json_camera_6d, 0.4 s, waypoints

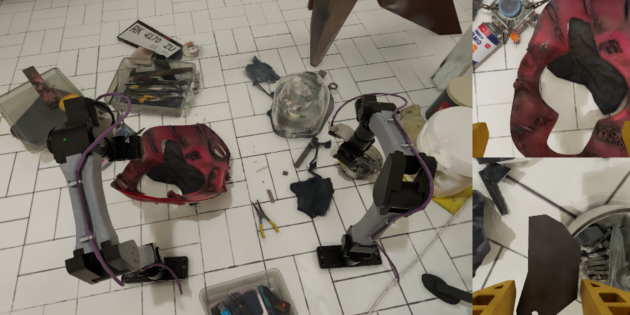R 387 -4 987, -2 49 87, 76 -56 34, 43. L -327 -20 797, -3 4 100, 100 -9 3, 93. Camera 984, -2 -50 -87
{"right": {"position": [0.387, -0.004, 0.987], "rotation": [-0.654, -0.665, 0.361, 0.756, -0.560, 0.338], "gripper": 0.043}, "left": {"position": [-0.327, -0.020, 0.797], "rotation": [-0.095, -0.995, 0.041, 0.995, -0.094, 0.033], "gripper": 0.093}}

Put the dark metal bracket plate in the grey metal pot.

{"right": {"position": [0.427, -0.015, 0.984], "rotation": [-0.692, -0.624, 0.363, 0.722, -0.598, 0.348], "gripper": 0.037}, "left": {"position": [-0.327, -0.020, 0.796], "rotation": [-0.095, -0.995, 0.040, 0.995, -0.094, 0.033], "gripper": 0.093}}
